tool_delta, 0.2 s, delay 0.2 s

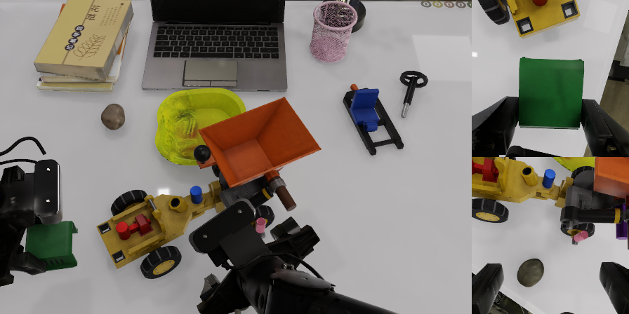R 14 594 242, -19 80 57, 81 -20 55, 89. L -279 621 278, 19 98 2, 16 -1 -99, 54. Camera 726, 0 83 56, 100 0 0

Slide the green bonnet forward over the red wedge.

R500428517532503503501 L529500490507502477459
